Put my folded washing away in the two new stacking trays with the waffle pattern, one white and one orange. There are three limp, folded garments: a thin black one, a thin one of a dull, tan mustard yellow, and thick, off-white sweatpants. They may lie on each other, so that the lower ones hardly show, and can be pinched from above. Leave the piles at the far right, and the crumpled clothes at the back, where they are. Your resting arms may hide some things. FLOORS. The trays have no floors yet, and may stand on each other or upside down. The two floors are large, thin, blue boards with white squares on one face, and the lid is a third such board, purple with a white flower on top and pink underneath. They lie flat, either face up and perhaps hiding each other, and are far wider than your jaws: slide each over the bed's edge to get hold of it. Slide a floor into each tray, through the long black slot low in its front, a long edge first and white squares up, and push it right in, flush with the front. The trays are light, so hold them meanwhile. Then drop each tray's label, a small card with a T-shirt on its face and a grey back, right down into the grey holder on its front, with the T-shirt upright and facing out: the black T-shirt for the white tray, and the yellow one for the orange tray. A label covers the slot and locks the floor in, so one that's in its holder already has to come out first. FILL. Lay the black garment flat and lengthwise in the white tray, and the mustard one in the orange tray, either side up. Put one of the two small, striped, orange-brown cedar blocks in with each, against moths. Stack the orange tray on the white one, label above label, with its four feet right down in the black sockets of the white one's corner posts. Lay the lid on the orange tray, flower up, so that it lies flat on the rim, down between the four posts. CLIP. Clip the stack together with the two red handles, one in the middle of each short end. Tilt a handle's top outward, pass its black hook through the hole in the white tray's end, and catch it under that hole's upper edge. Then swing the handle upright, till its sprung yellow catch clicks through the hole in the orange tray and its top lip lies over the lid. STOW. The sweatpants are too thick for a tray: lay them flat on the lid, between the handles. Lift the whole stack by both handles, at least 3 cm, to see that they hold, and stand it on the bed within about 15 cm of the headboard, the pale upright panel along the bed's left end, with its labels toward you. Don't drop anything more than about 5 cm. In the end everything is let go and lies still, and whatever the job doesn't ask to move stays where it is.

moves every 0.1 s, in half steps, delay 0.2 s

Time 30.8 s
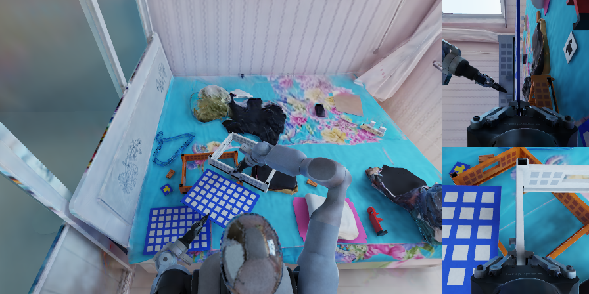C548 R521762435459588524553502585012e596652352 L488767373564502577502600496005e438758225

L505500495
L505500495
L504500497
L504500497
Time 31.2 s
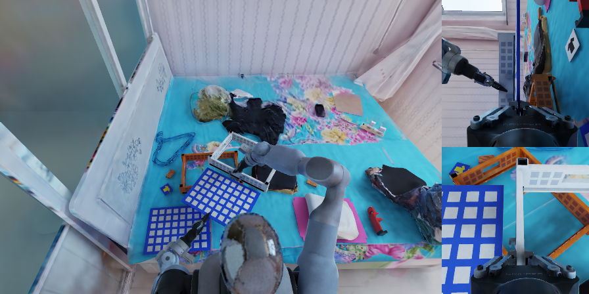C548 R520762434459588523553502585012e595651351 L488767374563501577503600496005e436758226

hold
hold
hold
hold
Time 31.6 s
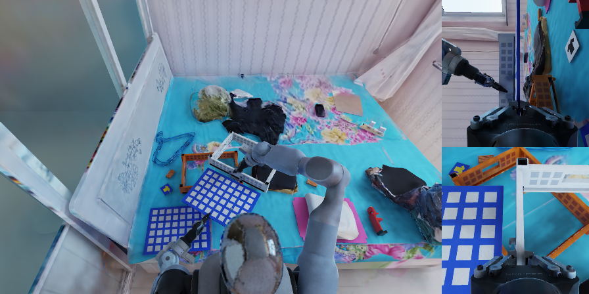C548 R520762434459588524553502585012e594650351 L489767373564501577503600496005e435758227

hold
L506500513
L511498529
L516496536e459510543
L518496536502502500496e453506544
L526502532
L524500537
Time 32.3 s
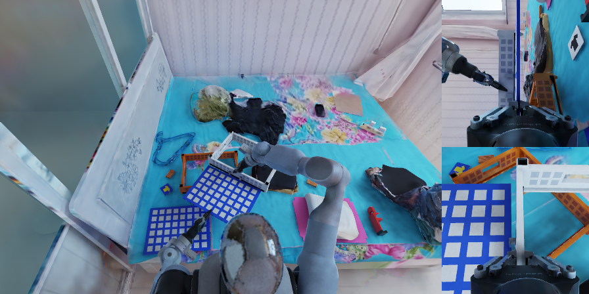C548 R520762434459588523553502585012e594650351 L492767379565501576502600497005e432760232

L531498550
L536500561e504534562
L533500551e501526557
L533500551
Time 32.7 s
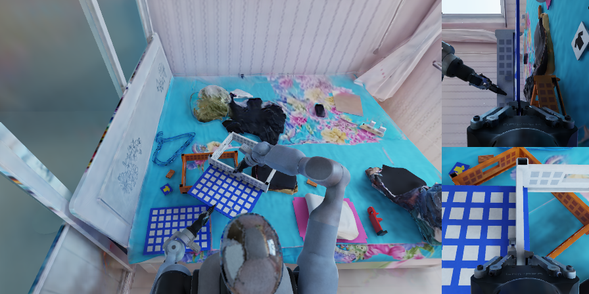C548 R520762435459588524553502585012e594650351 L497767388565501576502600497005e431765242

L536498559
L533498555
L535500555
L538500561
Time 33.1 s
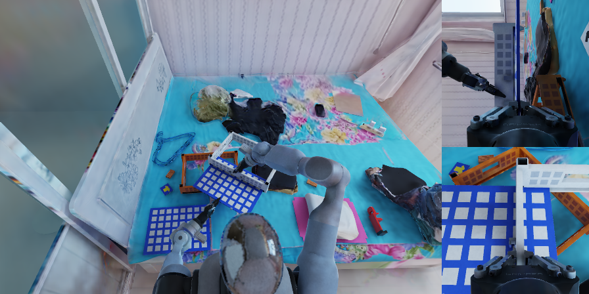C548 R520762434459588524553502585012e594650351 L504767399565501576502600497005e433771254

L535498555
L535498555
L540500560e513514567
L537500555e506508562
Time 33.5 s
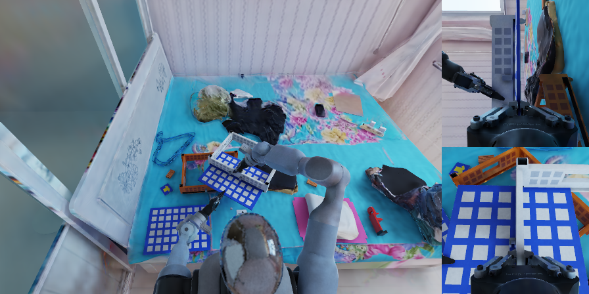C548 R520762434459588524553502585012e594650351 L510767409565501576502600497005e437775265

L535500553
L538500561
L533500549
L529500542e502498550
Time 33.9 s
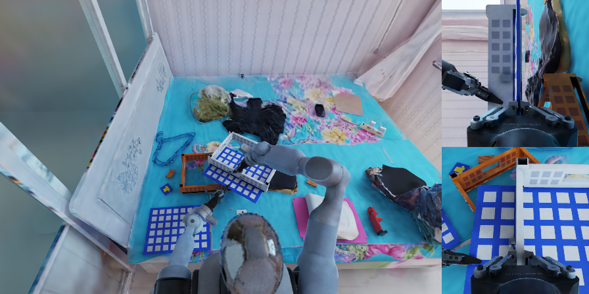C548 R520762435459588524553502585012e594650351 L517767420565501576502600497005e439776277

L529500542e497494553
L519500527500500500514
L506500509500500500513
L502500502498500500511
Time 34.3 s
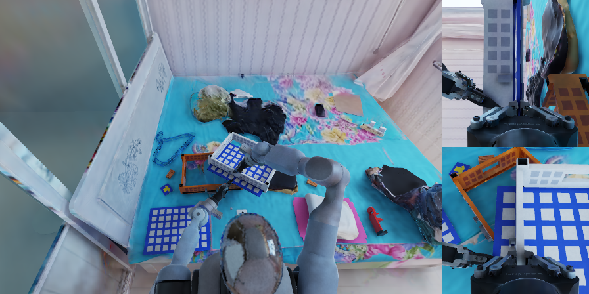C548 R520762434459588523553502585012e594650351 L522767428565501576502600497006e441777285

hold
hold
hold
hold
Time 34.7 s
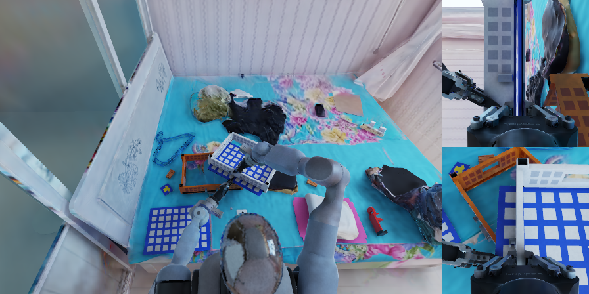C548 R520762434459588523553502585012e594650351 L522767428565501576502600497016e441776285

L508504476
L513504457
L516504451
L508498472e477494486
L504498477e472492490
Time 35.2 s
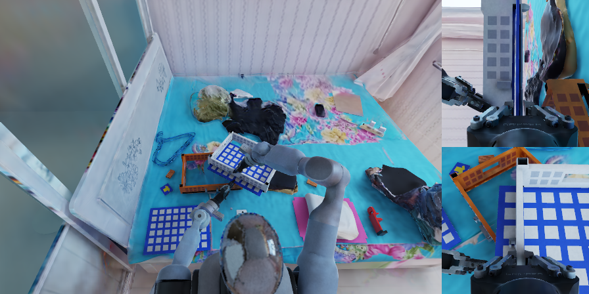C548 R520762434459588523553502585012e594650351 L524767422565502576502600496017e440777282

L506498475
L510498474
L507500479
L503498481
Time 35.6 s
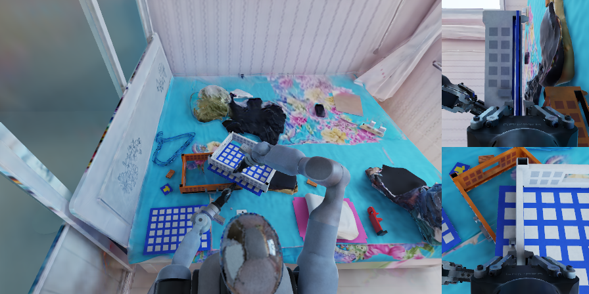C548 R520762434459588523553502585012e594650351 L525768417565502576502600496017e437776279

L503498481e483494493
L503500483e483494493
L505498483
L504498487
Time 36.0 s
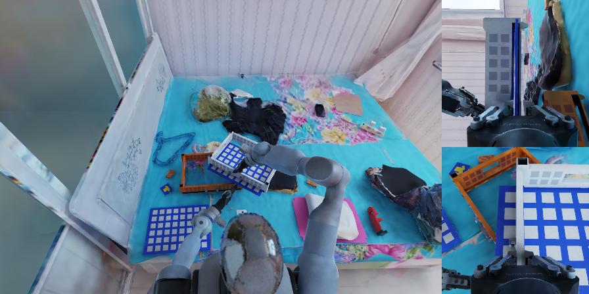C548 R520762434459588523553502585012e594650351 L526768415565502576502600496017e436775277

L501498494502500500489
L499500496502500500489
L498500498500500500493
hold
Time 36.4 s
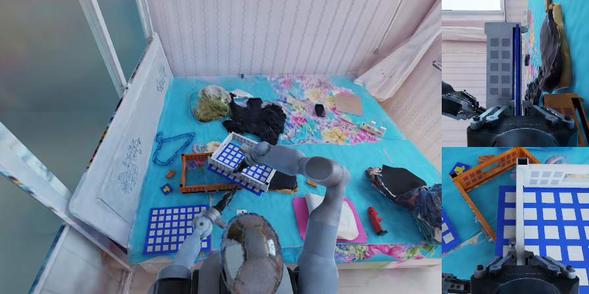C548 R520762434459588523553502585012e594650351 L526767413565501576502600497005e436775276

hold
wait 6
L509500507
L520500513
L528500524
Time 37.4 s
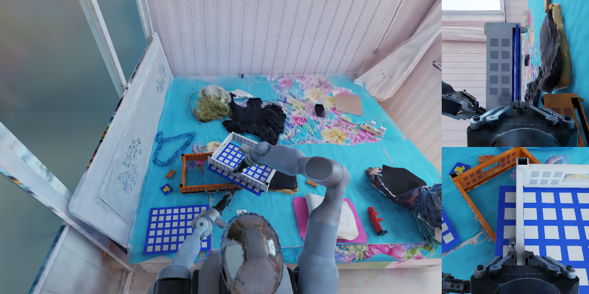C548 R520762434459588523553502585012e594650351 L526768414565501576502600496002e436775277

L531496529
L528496532e511502541
L525496526e504498538
L522496521
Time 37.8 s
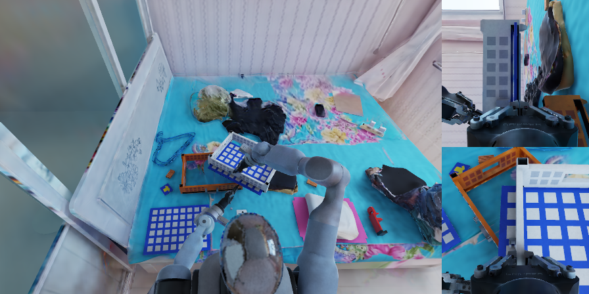C548 R520762434459588524553502585012e594650351 L530768419564502577502600496002e438776281

L512498512
L514496510
L518494511
L518494513e498496527
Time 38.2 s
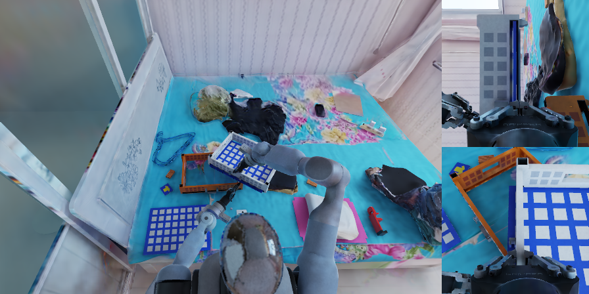C548 R520762434459588524553502585012e594650351 L532769422564502576501600496002e438776286

L516494513e494494527
L514496512
L508496511
L507496505
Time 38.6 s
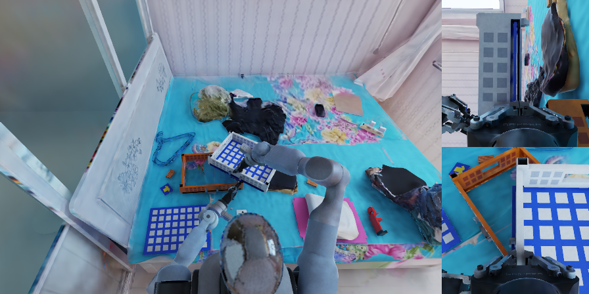C548 R520762435459588524553502585012e594650351 L534768424565502576502600496002e439775289

L506496501
L506496501500500500505
L506496501500500500505
L506496501
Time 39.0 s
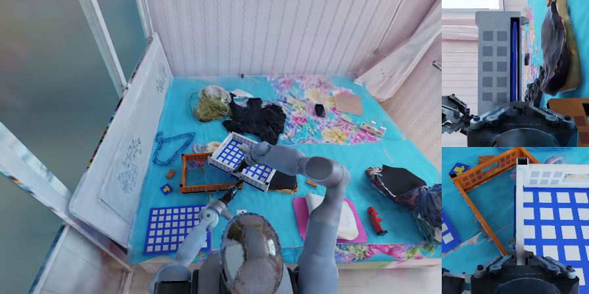C548 R520762435459588524553502585012e594650351 L534768425565502576502600496002e439775290

L506496501
L506496501
L504496499
L504496499
L504498499
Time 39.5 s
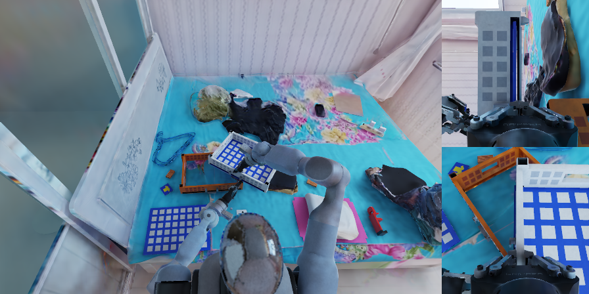C548 R521762435459588524553501585012e594650351 L535768425564502577501600496002e439775291

L505498503
L507498507
R497500496 L505498505
R495500495 L503498504502502498505
R495502493 L502498502502500500505
R495502493 L500500500500500500505
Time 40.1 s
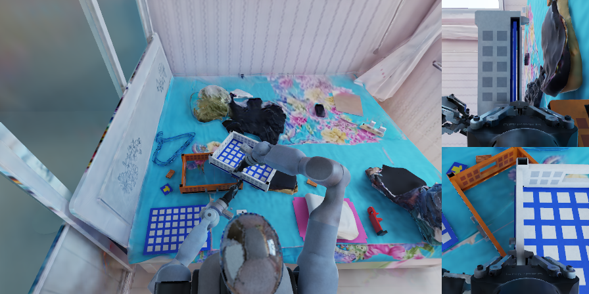C548 R521762436460588524553501585012e594650351 L535768426565501576502600497001e440775291

R495502495 L500500500500500500505
R493502495 L500500500500500500505
R493502495 L500500500500500500505
R495502495 L500500500500500500505
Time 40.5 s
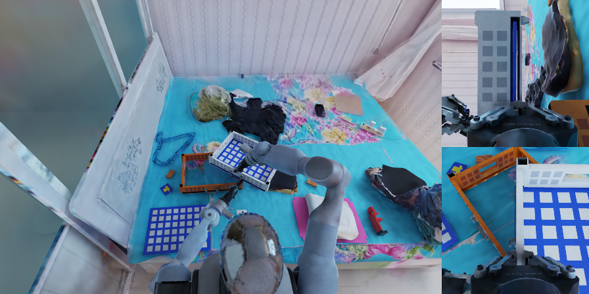C548 R521762435459588524553501585012e594650351 L536768426565501576502600497000e440775292

R495500495 L500500500500500500505
R495500497 L500500500500500500506
R495500497 L500500500500500500506
R495500497 L500500500500500500506
R495500497 L489500486500500500506
R495500497 L481500471500500500506
L467478449500502500539
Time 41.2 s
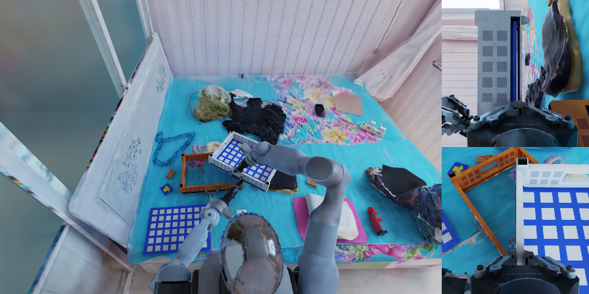C548 R520762434459588523553502585012e594650351 L535768424564501576502600497001e438775289

R505500507 L458458440500500500539
R507500507 L462432464494498501528
R507500507 L474420490486498500509
R505498505 L461436509474498500500e475486531
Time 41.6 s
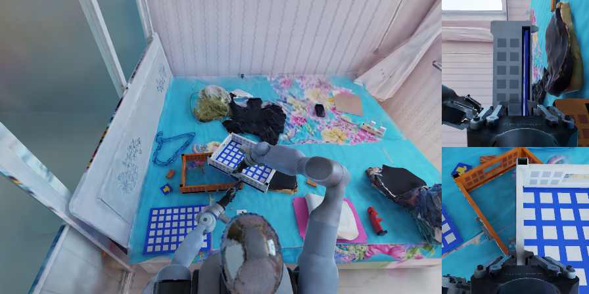C548 R520762434459588523552502585012e594650351 L530761416565504576503600493038e433774285

R503498504 L448472517460496503500e474484541
L440492520454494504500
L442490520454494502500
L439492522454494502500
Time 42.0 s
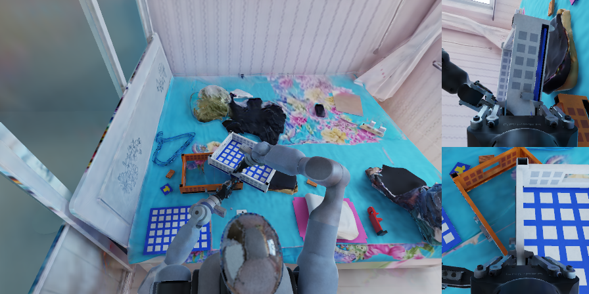C548 R520762434459588523553502585012e594650351 L522755420563528572503592461039e431771294

L437492525452494502500
L434496527452494502500
L434496529452494502500
L434498527450492502500
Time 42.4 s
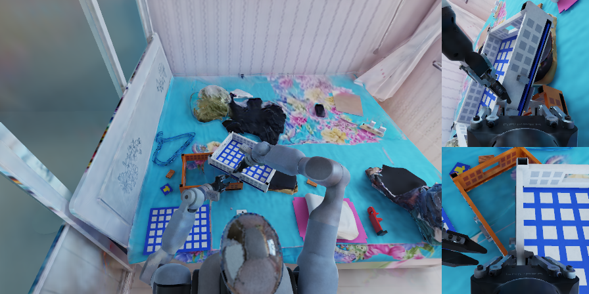C548 R520762434459588523553502585012e594650351 L514755423562550560504575433039e430766307

L434496527450492502500e458420590
L434498527450492502500e449408585
L428504528450492504500
L433504525450494502500
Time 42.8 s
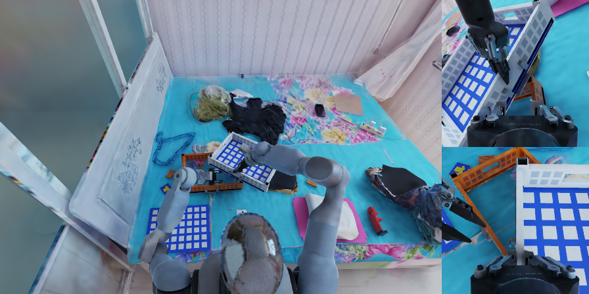C548 R520762434459588523553502585012e594650351 L504755428561569539507545411039e425752325

L433504525448492503500e438358567
L429520526452492506500e442360554
L427536526459492507500
L448572517472494505500
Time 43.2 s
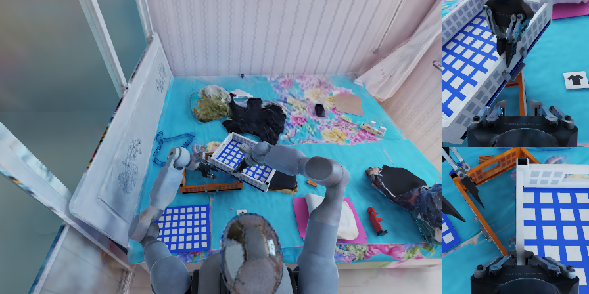C548 R520762434459588523553502585012e594650351 L495756431561578513508511401039e419733338

L460596513485494505500
L484602501490496502500e495504495
L495592497e490502491
L481566497
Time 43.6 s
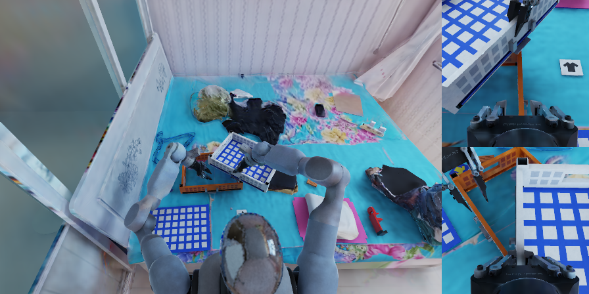C548 R520762434459588523553502585012e594650351 L491774434560580504510497401039e417725342

L478542500
L484522499
L488512498e489492496
L488506498e489490496
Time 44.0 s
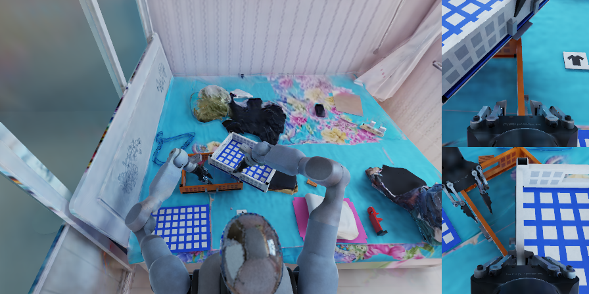C548 R520762434459588523553502585012e594650351 L490781434559581504510497401039e417725342

L480504501
L482502501
L484502501
L488502500
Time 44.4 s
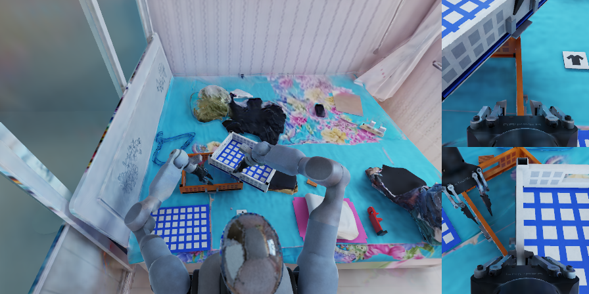C548 R520762434459588523553502585012e594650351 L489782434559581503510497401039e417725342

L496502501
hold
hold
hold
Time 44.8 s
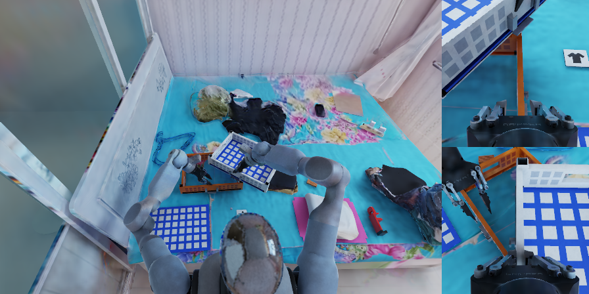C548 R520762434459588523553502585012e594650351 L488782434559581504511497401039e416725341

hold
L507522495
L513538490
L516538485
L515530491e498498500
L514526498e499492504
L502524500
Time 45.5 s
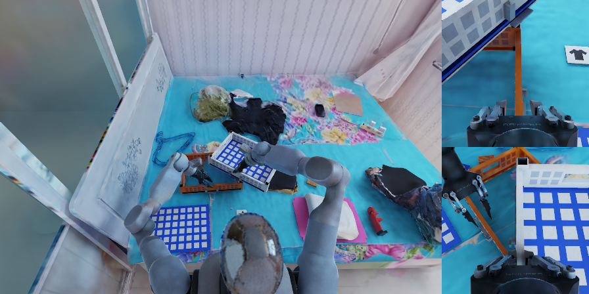C548 R520762434459588523553502585012e594650351 L491788432559580504511496401039e416727340

L500512502
L504508501
L506512499
L510516498e501492504
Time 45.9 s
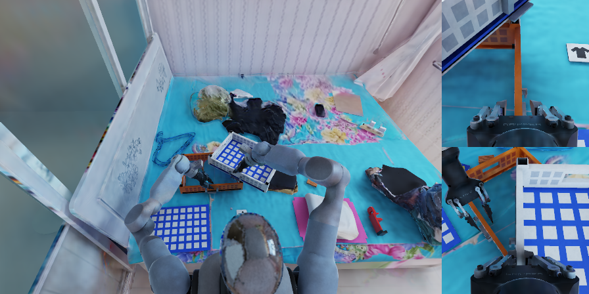C548 R520762434459588523553502585012e594650351 L490791433558581504512497401039e416726341

L512518498e501490506
L506516499
L504506501500502500461
L506500501500502500461
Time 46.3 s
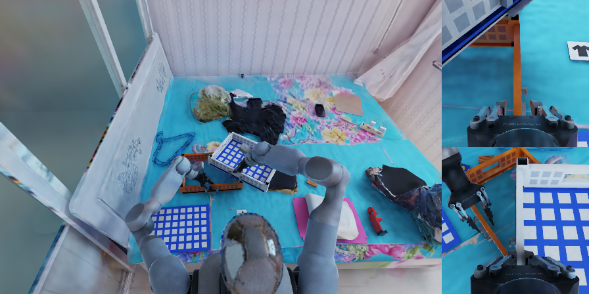C548 R520762434459588523553502585012e594650351 L491795432558581504511496401039e416725341

L508500501500502500473
L512498500502502500489
L512498500500500500489
L510498498500500500489
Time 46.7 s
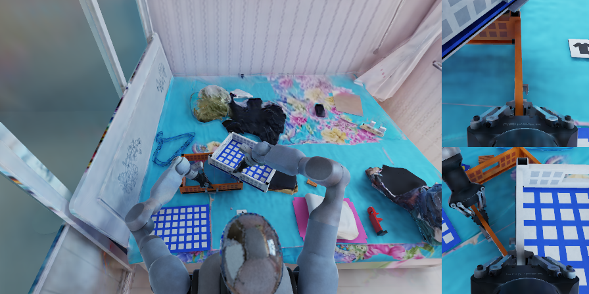C548 R520762434459588523553502585012e594650351 L490795433558581504511497401012e416725341

L508498499
L508498499
L506498499
L504498499
